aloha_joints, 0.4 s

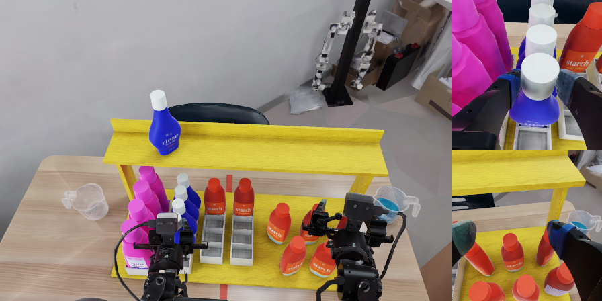R joints -20 34 15 134 32 -22 -31, 319 -247 318, 95 -11 -30, -12 -99 1, 67. L joints 7 -10 19 105 -4 23 18, 335 122 187, 94 5 -34, 5 -100 0, 32. Camera -79 -25 940, 65 4 -76, 5 -100 0
[0.129, -0.176, 0.334, 1.833, -0.074, 0.404, 0.318, 0.35, -0.353, 0.595, 0.257, 2.340, 0.559, -0.379, -0.550, 0.74]

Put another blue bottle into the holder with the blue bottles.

[0.134, -0.179, 0.333, 1.834, -0.078, 0.399, 0.319, 0.00, -0.353, 0.595, 0.257, 2.340, 0.559, -0.379, -0.550, 0.75]
